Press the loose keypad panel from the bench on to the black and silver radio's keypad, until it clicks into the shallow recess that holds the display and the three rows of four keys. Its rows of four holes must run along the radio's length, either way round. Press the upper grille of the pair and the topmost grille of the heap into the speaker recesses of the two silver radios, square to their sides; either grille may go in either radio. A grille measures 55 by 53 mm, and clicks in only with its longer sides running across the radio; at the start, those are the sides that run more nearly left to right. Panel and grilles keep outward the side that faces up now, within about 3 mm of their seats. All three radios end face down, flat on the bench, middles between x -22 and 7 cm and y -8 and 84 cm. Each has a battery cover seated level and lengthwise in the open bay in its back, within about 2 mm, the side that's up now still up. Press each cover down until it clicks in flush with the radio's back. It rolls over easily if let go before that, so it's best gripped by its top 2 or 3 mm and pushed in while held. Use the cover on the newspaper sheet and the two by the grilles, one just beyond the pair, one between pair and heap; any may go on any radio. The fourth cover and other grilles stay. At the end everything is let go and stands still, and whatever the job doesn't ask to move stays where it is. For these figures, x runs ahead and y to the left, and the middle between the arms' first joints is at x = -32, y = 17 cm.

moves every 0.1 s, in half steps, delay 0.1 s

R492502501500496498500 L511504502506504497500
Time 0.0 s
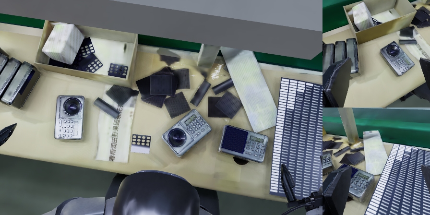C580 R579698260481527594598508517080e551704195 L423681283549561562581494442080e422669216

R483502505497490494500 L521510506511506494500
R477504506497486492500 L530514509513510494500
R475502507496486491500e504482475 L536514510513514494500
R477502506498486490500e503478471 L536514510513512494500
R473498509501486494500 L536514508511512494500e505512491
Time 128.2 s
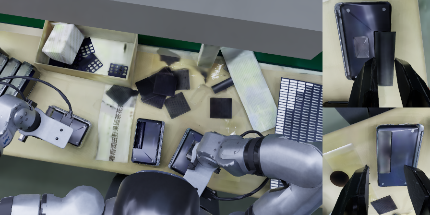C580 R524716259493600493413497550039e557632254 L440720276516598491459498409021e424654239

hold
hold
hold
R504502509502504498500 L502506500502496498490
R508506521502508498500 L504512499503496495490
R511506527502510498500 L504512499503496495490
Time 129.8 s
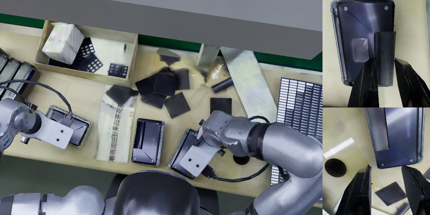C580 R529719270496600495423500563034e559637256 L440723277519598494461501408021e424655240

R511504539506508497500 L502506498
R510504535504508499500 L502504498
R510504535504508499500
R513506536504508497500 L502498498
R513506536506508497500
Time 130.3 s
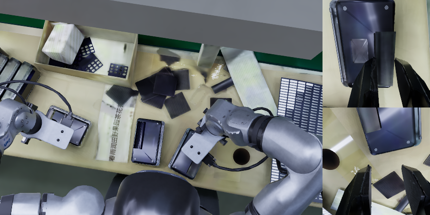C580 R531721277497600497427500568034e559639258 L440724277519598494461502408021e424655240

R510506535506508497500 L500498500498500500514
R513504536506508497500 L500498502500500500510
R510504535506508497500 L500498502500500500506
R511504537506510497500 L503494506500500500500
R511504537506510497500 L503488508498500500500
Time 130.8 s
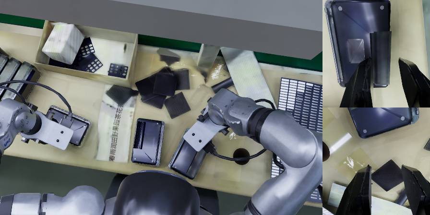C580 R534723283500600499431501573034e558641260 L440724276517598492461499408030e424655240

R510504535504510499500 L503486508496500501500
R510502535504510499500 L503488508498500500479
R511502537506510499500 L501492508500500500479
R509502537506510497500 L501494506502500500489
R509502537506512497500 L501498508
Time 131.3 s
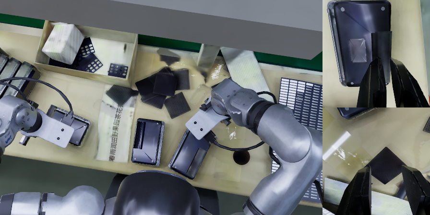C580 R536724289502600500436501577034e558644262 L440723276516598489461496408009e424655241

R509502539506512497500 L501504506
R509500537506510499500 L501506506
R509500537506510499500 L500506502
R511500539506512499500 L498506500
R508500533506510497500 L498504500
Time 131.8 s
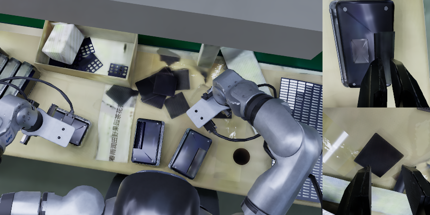C580 R539726295504600501442501582034e556647264 L440723277517598490461497408009e424655241

R508500533508512497500
R508500533508512497500
R510498531506512497500
R510496531506512497500 L498494500
R509496529506510499500 L500486500
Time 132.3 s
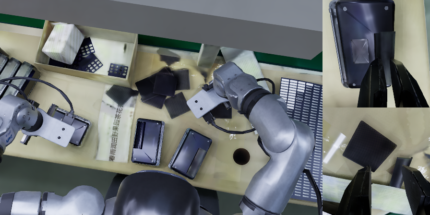C580 R540728300506600503448501585034e554650265 L440723277517598490461497408009e424655242

R509498529506510499500 L500480500
R507496525506508499500 L502482502
R503494520506506499500 L505482503502500498531
R503494516506504499500 L502482502502500498531
R504494513504504499500 L503480504502500498518
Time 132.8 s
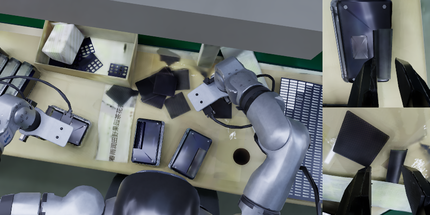C580 R541728303507600504452500588034e553652266 L439721277516598490461497408029e424655241

R505494515504504497500 L504482501
R502494514504504497500 L507482503
R502494514504504499500 L504482501
R504494513504506499500 L505482503
R504494513506504499500 L505484503
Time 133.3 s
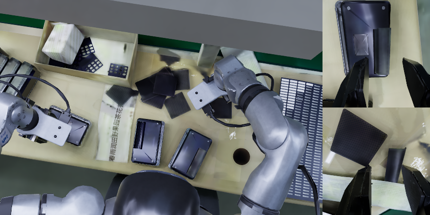C580 R542729304508600503454501589034e553652267 L439718277516598490461497408039e424654239

R502494514506504499500 L505484503
R502494514504504499500 L504484501
R502496514 L504482501
R502494514 L504482501
R504494513506504499500 L505482503
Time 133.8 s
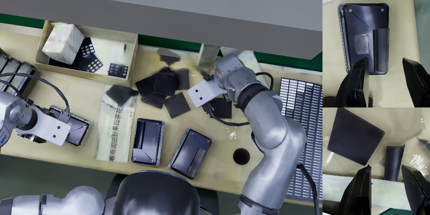C580 R542729305509600504456501590034e552653267 L439716276517598490461497408039e424654239

R502494514506504499500 L505486503
R502494512 L505490503
R502494510 L502494502
R504492509 L502494502
R502492510 L502494502
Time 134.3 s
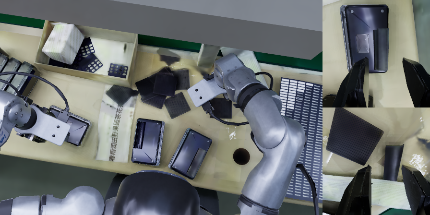C580 R542729305509599504456501590034e552653267 L440715277517598490461497408039e424654238

R502494510 L504496501
R501494508
R501496506
hold
hold
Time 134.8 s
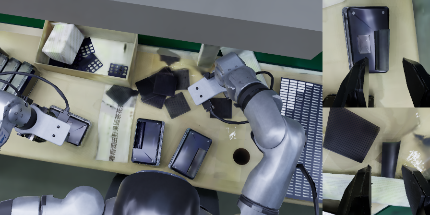C580 R543728306509599505457499590034e552653267 L440714277517598490461498408039e424654238

hold
R501500504 L491492506503500504500
R501504508498502500500 L483484509503500508500
R504506509498504500500 L476478512506500511500
R501510508 L472478513506500513500
R503508506498504500500 L474480513504500511500
R500508502 L474480513504500511500
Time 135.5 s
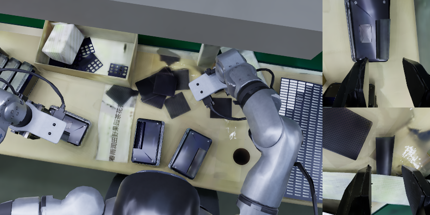C580 R543729309510599506459498591034e552655268 L437710279512599493461498408039e424654237

R502508498 L474482513504500511500
R499510496 L478482512504502511500
R499510496 L477484510504500511500
R499508496 L481484509504500509500
R499508496 L481486509504500509500
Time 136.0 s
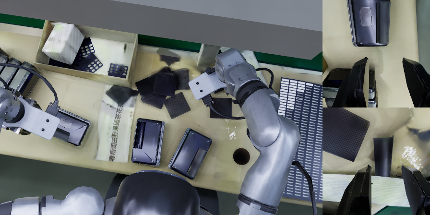C580 R543730309510599506460499592034e551656268 L433706281505600496461498408039e424654237

R499508496 L485490507503500508500
R499508496 L487492506503502508540
R502508498 L487492506503502506540
R502508498 L485490507503500506526
R499508496 L487490506503500506506
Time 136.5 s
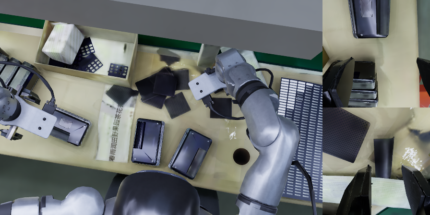C580 R543730309510599505460499592034e551657268 L430704282501600498461498408076e424654237

R499508496 L489490506501500506500
R499508496 L489492506501500506500
R499510496 L487492508503500506500
R501508496 L489492508503502506500
R502508498 L489492506503502506500e503490504
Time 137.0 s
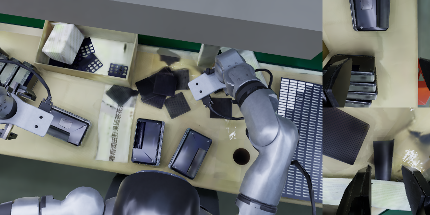C580 R543731309509599505460499592034e551657268 L428702283498600499462499408079e424653237

R501508496 L489492506e503490506
R501508496 L492490510503502504500
R501508496 L495484515507502503500
R501508496 L494490509
R501508496 L491494506503500504500
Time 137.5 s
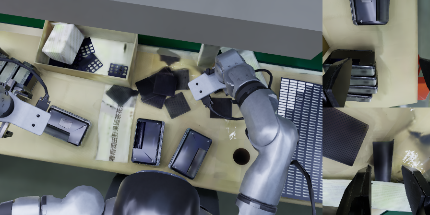C580 R543732309509599505460499592034e551658268 L426701284495600500461498408079e424652238

R501506496 L493496505
R501506496 L494498503
R501504496 L496498503
R501504496 L496500503
L496500503
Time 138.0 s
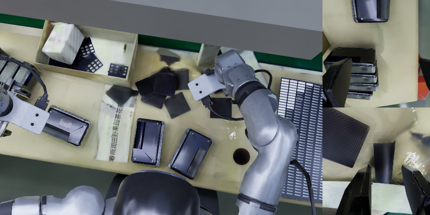C580 R543732309509599505460499592034e551658268 L426700284494600501461498408079e424652238

hold
hold
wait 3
R500502500
R500502500500500500480
R500500502500500500479
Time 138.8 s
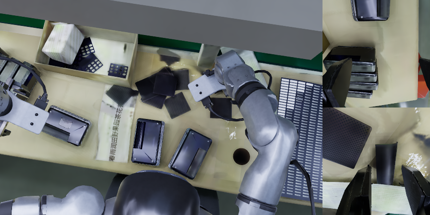C580 R543733308509599505460500592030e551658268 L425700285494600501461498408079e424652238

R500500502500500500489
R500500502500502500493
R500500502500502500493
R500500500500500500493
R489494496
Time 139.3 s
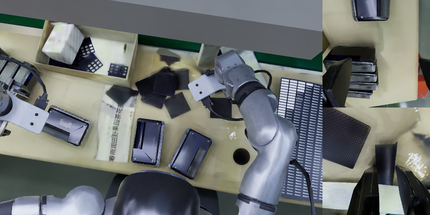C580 R543733309509599505460499592021e551658268 L425700285494600501461498408079e424652238

R478490490
R480490491
R476480490
R472466489
R446440471500486502490
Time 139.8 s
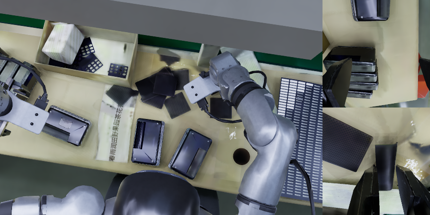C580 R540730307510599505459500591021e550655268 L425700285494600501461498408079e424652238

R429428454498470502490
R446452459498474500490
R473486472496488501490
R494502489
R495500497
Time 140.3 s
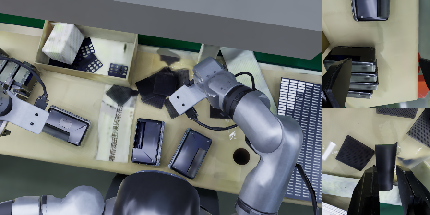C580 R531720302509599506448499585021e548645266 L425700285494600501461498408079e424652238

R496500499
R496500499
R496500499
hold
hold
hold
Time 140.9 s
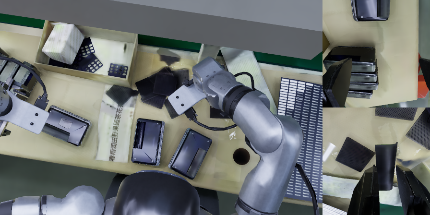C580 R530720301508599506448499585021e547645266 L425700285494600501461498408079e424652238

hold
R485498497500494500490e494498501
R443496490502474502490e474492503
R392492476507450503490e446484504
R354490455509426505490e421476500
R345496426505414503490e410476494
R356510398500410500490e404482487
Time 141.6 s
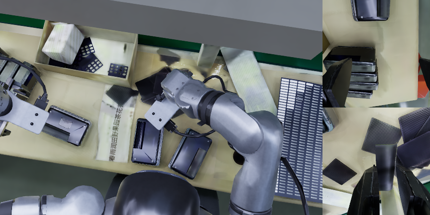C580 R510719295504599511423496564021e538643266 L425700285494600501461498408079e424652238

R384520386497418496490e411488481
R421520398495434497490e429492478
R457514430495458497490e456496483
R482508465496480499490e481498493
R494504489498492500490
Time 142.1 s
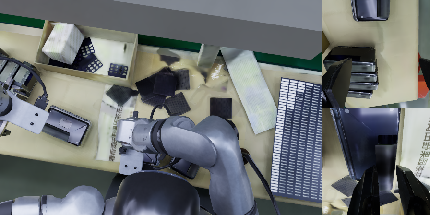C580 R489722274501600510402499519021e521640263 L425700285494600501461498408079e424652238

hold
hold
hold
hold
R499504504498504488490
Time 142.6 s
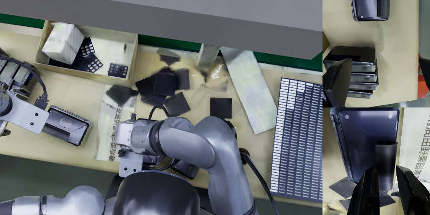C580 R489722273501600509401499517021e520640262 L425700285494600501461498408079e424652238

R497510505494506477490
R495508505495506483490
R497502507497506494490
R501504504
R500508502
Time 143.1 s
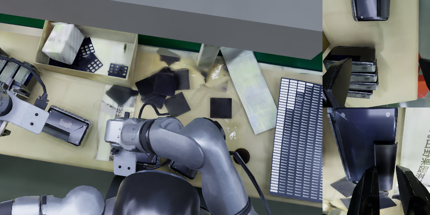C580 R488724274510599507402509517021e517643262 L425700285494600501461498408079e424652238

R502510502
R502512502
R501510504
R502510502
R502508502
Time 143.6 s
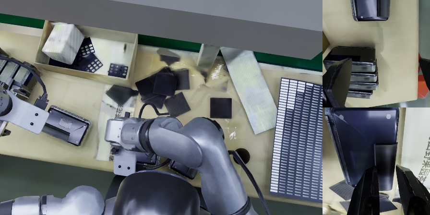C580 R488726274510599507402509518021e516644263 L425700285494600501461498408079e424652238

R502506502
R502502500
R502500500
R502500500500502498514
R502502500500502498510
R502502500500500500506
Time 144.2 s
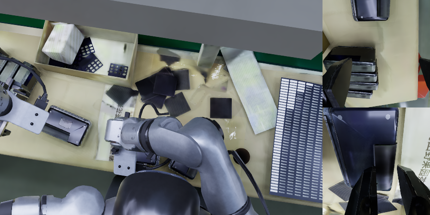C580 R488726274510599507402509518027e516645263 L425700285494600501461498408079e424652238

hold
hold
hold
R505494503502500510500
R505486507504500524500
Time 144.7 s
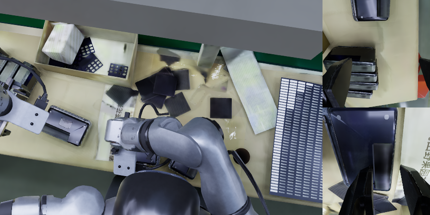C580 R488726274509599507402508518030e517644263 L425700285494600501461498408079e424652238

R505488503503500520479
R500494500504498509479
R496498501502498502489
R496496503
R496496503
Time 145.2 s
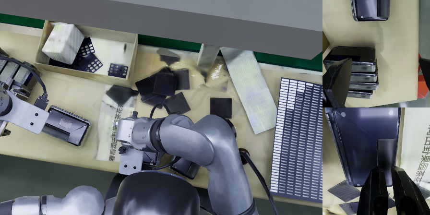C580 R489724275500600508402499519010e521642263 L425700285494600501461498408079e424652238

R496498503
R496504503
R496510503
R498510502
R500508502
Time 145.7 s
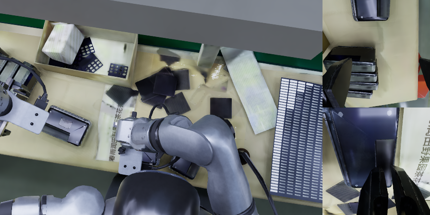C580 R488725275500600508402499518010e520642263 L425700285494600501461498408079e424652238

R500504502
R500504502
R502492502
R502482502
R502454500500500500530
R499434496498500500530
R498452490496500501518
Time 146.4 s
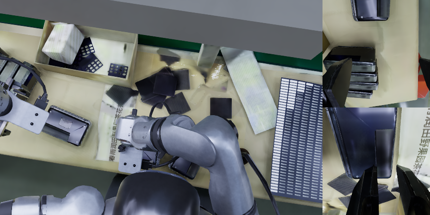C580 R489720277500599511402498519029e521640263 L425700285494600501461498408079e424652238

R498480488
R500498490
R499498494
R499498496
R499498496
R499498496
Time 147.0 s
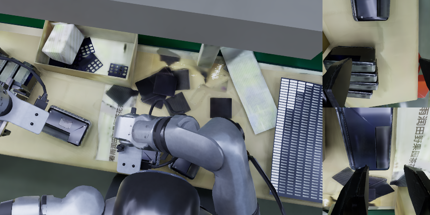C580 R489716276500600510402498519039e523637261 L425700285494600501461498408079e424652238

hold
hold
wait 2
R499480506484502501500
R500460514470506501500
R499430527461502507540
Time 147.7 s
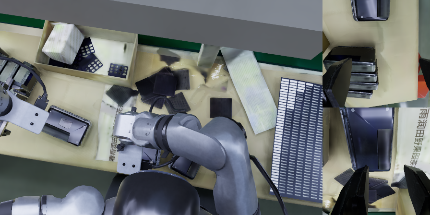C580 R489714275500600503402500520039e524637262 L425700285494600501461498408079e424652238

R501410528459496511540
R498434521475494510526
R495466509489494506507
R496490501
R496496499
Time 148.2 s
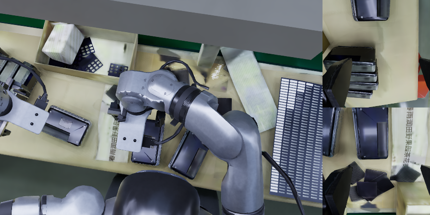C580 R490703279497599484402500519079e530641265 L425700285494600501461498408079e424652238

R496498499
R494500499
R496500499
hold
hold
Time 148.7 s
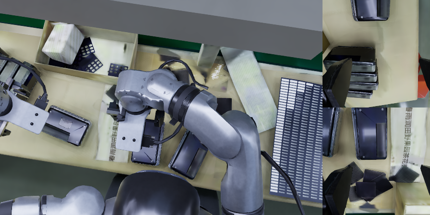C580 R489702279496598483402500519079e530641265 L425700285494600501461498408079e424652238

hold
hold
hold
hold
hold
